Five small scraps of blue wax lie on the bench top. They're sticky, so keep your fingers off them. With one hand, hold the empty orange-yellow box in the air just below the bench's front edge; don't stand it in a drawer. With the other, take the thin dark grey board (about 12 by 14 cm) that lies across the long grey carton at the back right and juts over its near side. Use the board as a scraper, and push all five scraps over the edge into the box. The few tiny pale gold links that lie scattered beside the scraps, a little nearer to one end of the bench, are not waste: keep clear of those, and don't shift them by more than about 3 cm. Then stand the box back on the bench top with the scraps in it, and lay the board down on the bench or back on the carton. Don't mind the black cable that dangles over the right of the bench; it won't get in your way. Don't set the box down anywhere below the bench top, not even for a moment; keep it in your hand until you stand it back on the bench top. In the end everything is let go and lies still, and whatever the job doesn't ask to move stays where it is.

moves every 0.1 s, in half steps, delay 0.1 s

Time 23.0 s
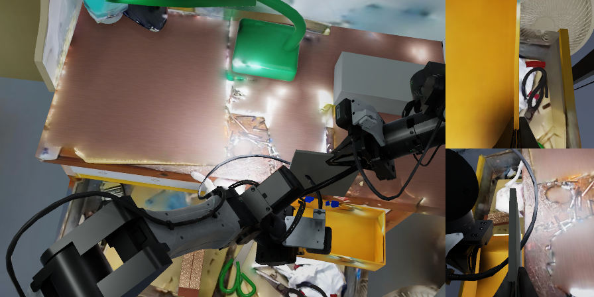C564 R562680330428570494508516598003 L558722301566574489486498401003

R513452513505500490498 L496490492506494500499
R511456511506500492498 L497486484504496500499
R510462507504500492498 L501478478
R508470508506500492498 L506466472
R506478506506500492498 L510458467
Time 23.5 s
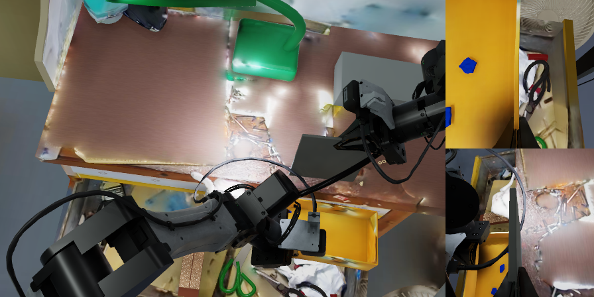C564 R563672335430571499508510599003 L555726301565576491488499401003

R506482506506500492498 L512452463504500494499
R506482508508500492498 L516448465504500494499
R507480510510502491498 L520446461504500492499
R507480512510502491498 L520448459504502494499
R507480512510502491498 L516452459502502494499
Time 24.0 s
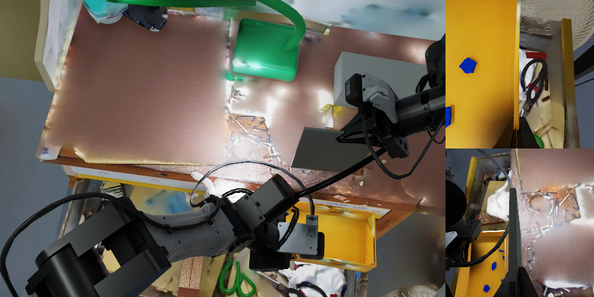C564 R564670336430571500509508599003 L555725299565576493489499401003

R507480512510500491498 L516456467502502494499
R506484508510500491498 L514458471502502494499
R506488504508500492498 L515460475502502494499
R506490502506500494498 L513460475
R506490502506500494498 L513460475
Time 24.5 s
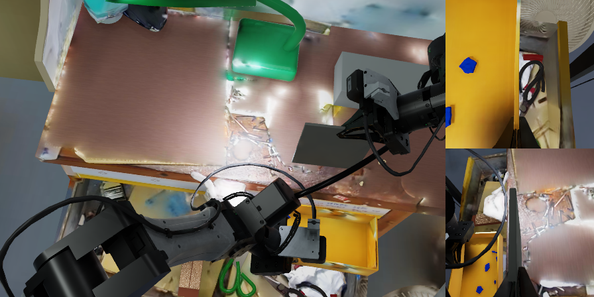C564 R564669337430571502509506599003 L555724298565576492489499401003

R506490502506500492498 L515460473
R506490502506500494498 L513460475
R506490502506500494498 L513460475
R506490502506500494498 L513460475
R506490502506500494498 L513460473
R506490502506500494498 L513460473
R506490502506500494498 L515462479502502494499
R504490502506500494498 L513470483
R502490500506500496498 L509474483
R500490500 L509474483
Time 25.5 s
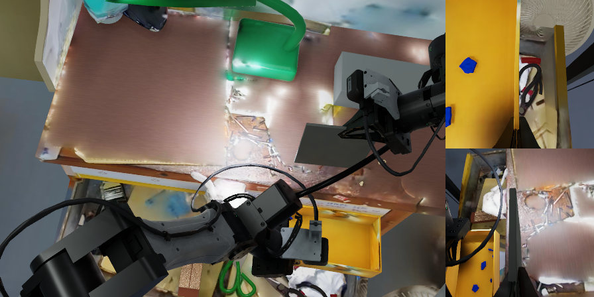C564 R564669337432573503509505599003 L556722297566575492489499401003

R500494502 L509476483
R500496502 L509474483
R500496502 L509476483
R500496502 L509474483
R498496502 L509476483
R498496502 L509476483
R500496502 L509474483
L509476483
R498496500 L509476483
L509476483
R511496509512500497498 L509446481
R521494519524500497498 L511416481
R529494524534500494498 L511392481
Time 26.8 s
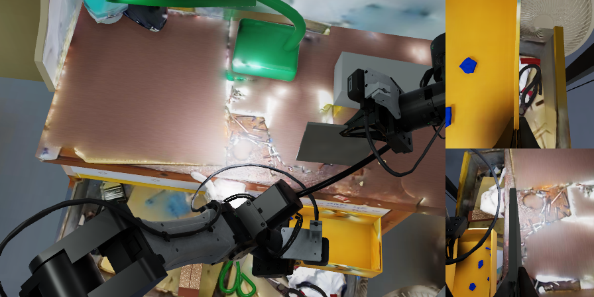C564 R565668338433574506509500600003 L556719296566575492489500401003

R536496528540500494498 L501384486
R542500532542498494498 L490388493
R538502532540498494498 L484408495
R540502536544496494498 L468420502
R540500536548496493498 L455426510
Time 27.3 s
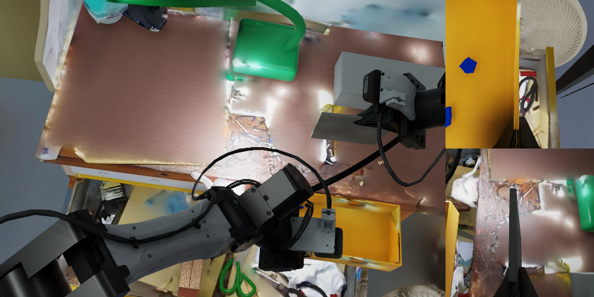C564 R572667343436573523509478597003 L556700295568573493489501401003

R534498534542496496498 L455438512
R530496534544496496498 L443446523
R528496537546494498498 L435456524
R526496533544494498498 L433468520498506502499
R528496535544494498498 L425478522496506502499
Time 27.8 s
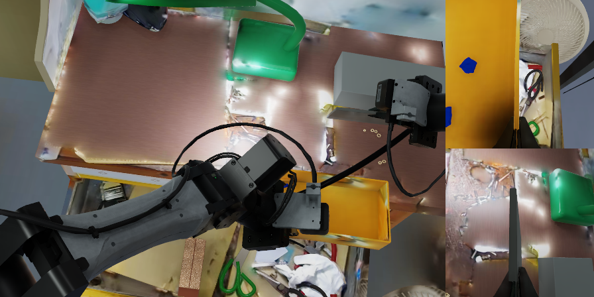C564 R579668347439570538507457590003 L545691304567574496492502400003

R526498537546494498498 L423486522496508502499
R526500537548494497498 L421490522494510500499
R526504537550494497498 L421494526496510500499
R524502537550494495498 L421494526496510500499
R524502537552494495498 L425494526496510498499
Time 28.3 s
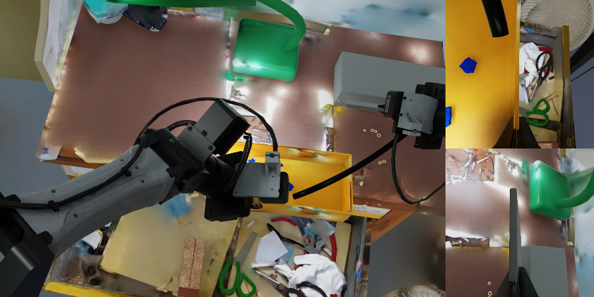C564 R584672352441562552506439579003 L530690314566575497493503400003

R524502539554494495498 L425494524494510498499
R526502539554494495498 L425494524494510498499
R526502539554494493498 L427492524496510498499
R530502544556494491498 L431490526496512496499
R532506544556496491498 L434488530496512494499
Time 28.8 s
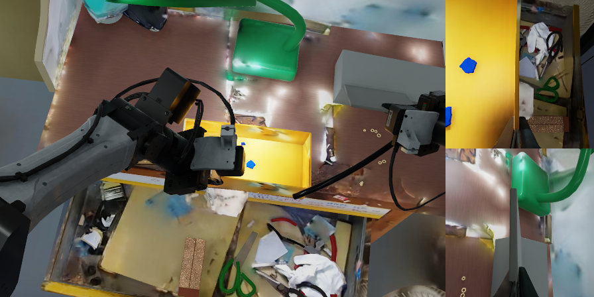C564 R588674356442549565503421562003 L514691324565576497493502400003

R528518539552494493498 L436490532496512494499
R526524535550494493498 L434502530492510496499
R526518535552494493498 L433516526488510499499
R528514533552496491498 L435524524486510499499
R528512531550496493498 L435528524486510499499
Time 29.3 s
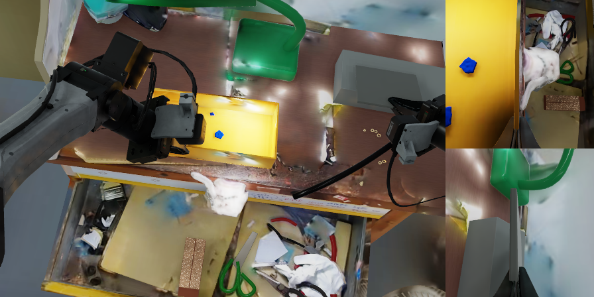C564 R594681362442534575499409541003 L499688336566575500493506400003

R526514529550496493498 L437528523486510497499
R523512523546496494498 L445528517486510497499
R521518519542496494498 L449536515486510495499
R519518515540496492498 L455542510486510495499
R515512509532498492498 L472536500486510495499
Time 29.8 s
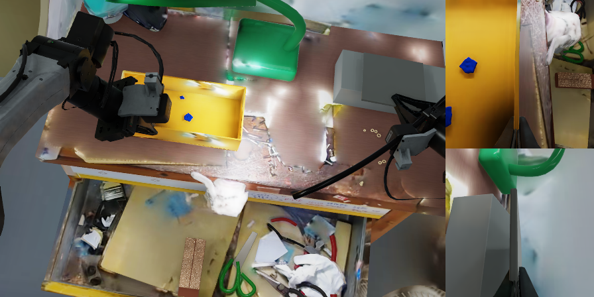C564 R598686367442519580497402521003 L486693347565576500491507401003

R512514507526498495498 L482542495486508495499
R510512505522498495498 L489540491486508493499
R510520505518498495498 L493540490488506493499
R512526503514500497498 L495542490488504493499
R510522503512500497498 L499538488488504493499
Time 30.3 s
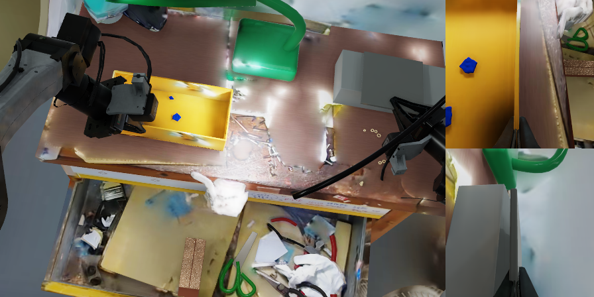C564 R599691369442513580495401513003 L481699349564577498490506401003

R510520503510500497498 L505536484488504493499
R510520501508502498498 L507536482486504493499
R510520499 L507532482486502493499
R508512498 L505518480486502493499
R508504498 L505504480486502493499
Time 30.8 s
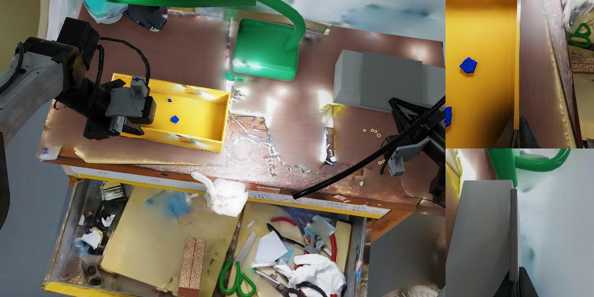C564 R600693369441511580494401509003 L481702350564577498489506401003

R508504498 L505502478486502493499
R508504498 L505502480488502493499
R508504498 L505502480488502493499
R508504498 L507504480488502493499
R506504498 L507504480488502493499
R504506498 L505502480488502493499
R502506498 L505502480488502493499
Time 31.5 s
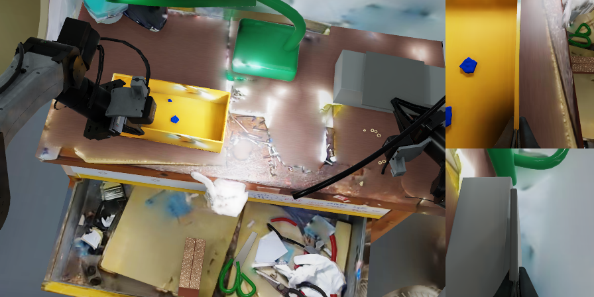C564 R601692369442510581494401508003 L481702350564577497489506401003

R500508498 L507504480488502493499
R500508498 L507504480488502493499
R500508498 L507504480488502493499
R500510498 L505502480488502493499
R500510498 L505504480488502493499
R500510498 L505504482488502493499
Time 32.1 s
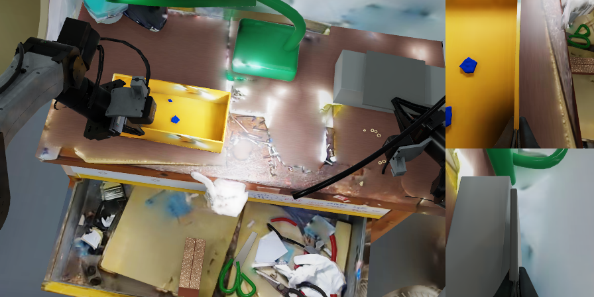C564 R601692369442510581494400508003 L481702350565576497489506401003

R500510498 L503504484490502495499
R500510498 L503506484490502495499
R500510498 L503506486490502495499
R500506498 L503506486490502495499
R500504498 L503506486490500495499
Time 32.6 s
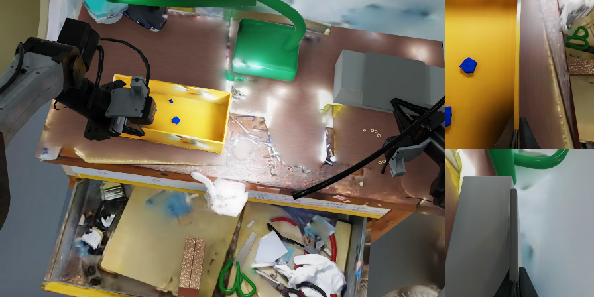C564 R601693369442510581494400508003 L482701349565576496488505401003

L501506486490500497499
L501506486490500497499
L501506486490500497499
L501506486490500497499
L503506486490500497499
L501506488490500497499
L501506490492500496499
L502508492494500496499
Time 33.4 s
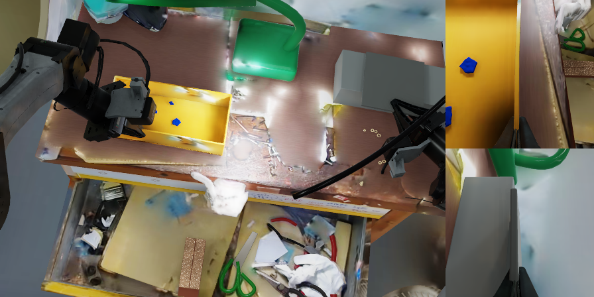C564 R600693369442510581494400508003 L482701348566575495488503401003

L502508494
L502508494
L502508494
L502508494
R500504500 L502514494
R500508500 L500520494
R500508500500498500514 L500520496494500500516
R500510500498498500513 L500516494496500500516
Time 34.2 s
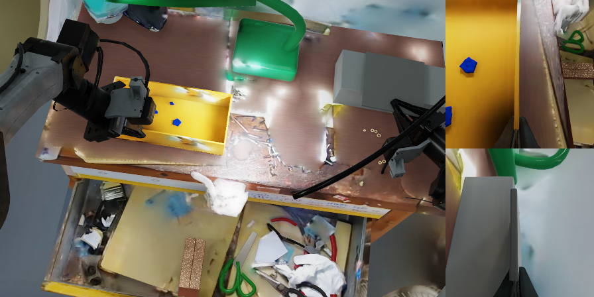C564 R600693369442510581494400508005 L482701348567574494488503401006

R500510500498500500525 L500512494496500500530
R500506500500500500515 L500506496496500500518
R500504502500500500508 L500508496496500500509
R498504500 L498508496
R495502480 L492478494
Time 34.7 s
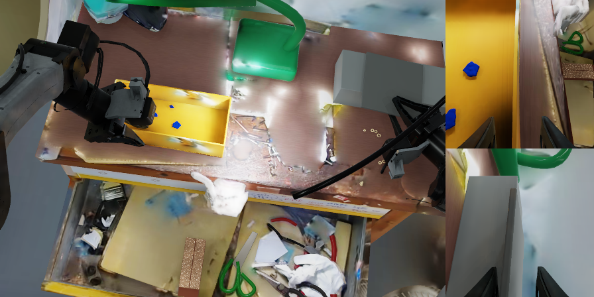C564 R601694369442510581494400508030 L482702348567574494488503401034

R492500460 L486450493
R492496456 L484442493
R492470456506498498500 L477430483
R490446460510496493500 L475426473
R488440461512494493500 L474420469
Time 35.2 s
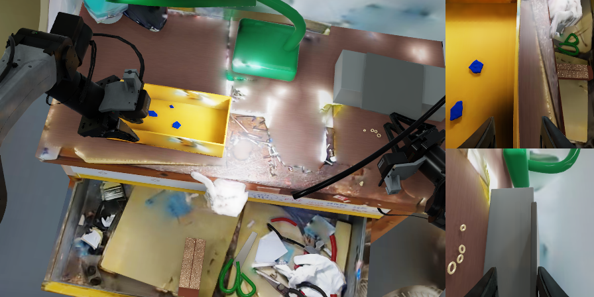C564 R600697360444512582497401513030 L479696347567574492489499401034

R487424453510494495500 L464410458
R485414445508494496500 L455406444
R486430457506492498500 L463430450
R489454479504492498500 L478458461
R490488493500492500500 L495484476
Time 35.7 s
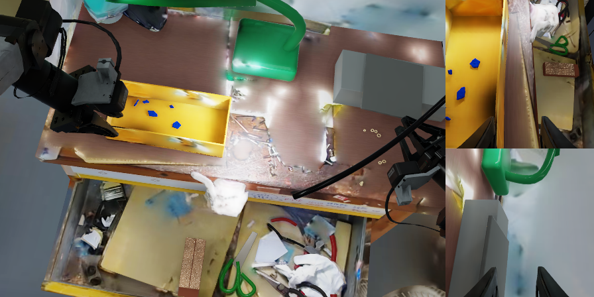C564 R599684353444509583494400507030 L472682342568574496490503401034

R490500495496494502500 L501498478494504502500
R492496494498494500500 L501498482496504502500
R492496494 L501496484
R492494496 L501496484
R492490496 L501496486
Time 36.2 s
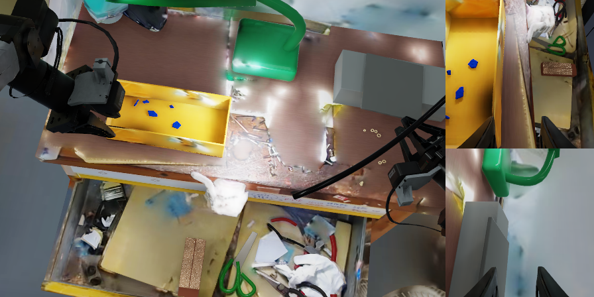C564 R599685352444511582494401509030 L472682341567574494489502401034

R492490496 L501496486
R492490496 L501496486
R492488496 L501496486
R492488496 L501496486
R492488496 L501496486
R492488496 L501498488
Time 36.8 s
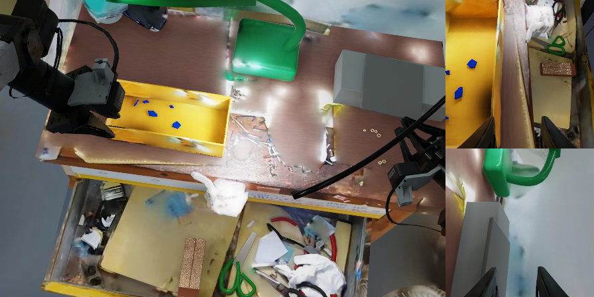C564 R599685352444511582494401509030 L472682341567574494489502401034

R492488496 L501498490
R494488496 L500496494
R496488498 L500494496
R496494500 L500494496
L500494498
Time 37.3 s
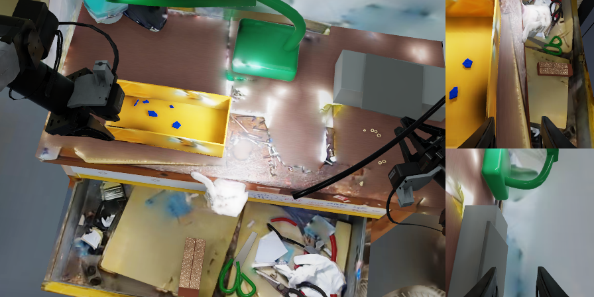C564 R598684352442511581494401509030 L472682340567574492488500401034

L500494498
R498496500 L500494498
R498496500 L500494498
L500494498
L500494498
L500494498
L500494498
L500496498
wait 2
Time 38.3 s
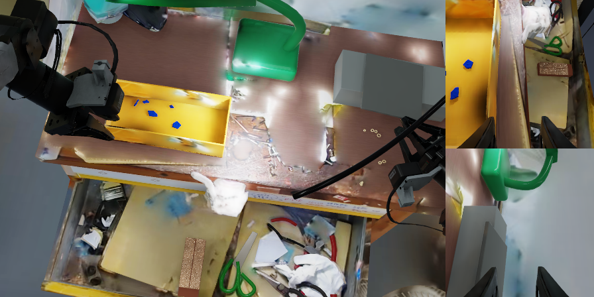C564 R598684352442511581494401509030 L472681340567574493488501401034

hold
hold
hold
hold
hold
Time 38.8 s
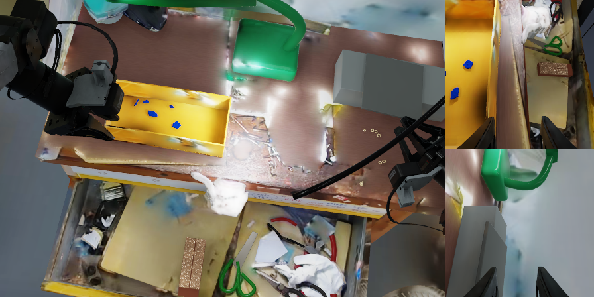C564 R598684352442511581494401509030 L472681340567574493488501401034

hold
hold
hold
hold
hold
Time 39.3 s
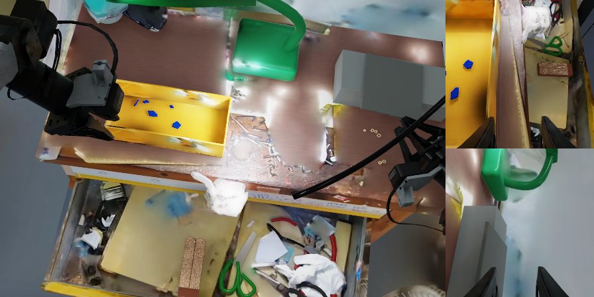C564 R598684352442511581494401509030 L472681340567574493488501401034

done
